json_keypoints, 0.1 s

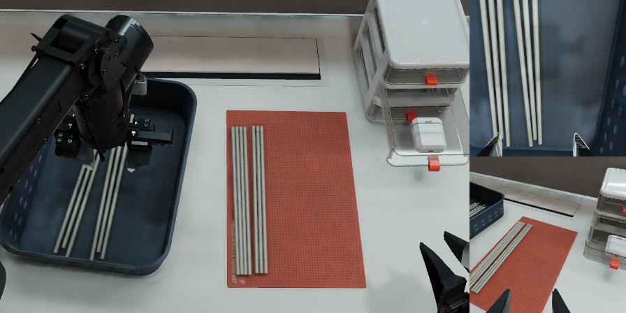R 247 -263 219, 86 39 -32, 41 -91 -1, 27. L 411 127 111, 2 2 -100, -9 -100 -2, 49. Camera 4 0 861, 49 -5 -87, -2 -100 5
{"right": {"points": [143.8, -310.5, 258.3, 237.3, -241.8, 219.5, 256.8, -284.9, 219.2]}, "left": {"points": [408.6, 124.2, 231.3, 408.1, 92.3, 110.5, 414.3, 161.0, 112.1]}}

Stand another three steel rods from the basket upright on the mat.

{"right": {"points": [143.8, -310.5, 258.4, 237.2, -241.5, 219.6, 257.1, -285.6, 219.3]}, "left": {"points": [410.7, 132.0, 231.0, 405.7, 98.4, 110.6, 413.3, 168.6, 111.4]}}
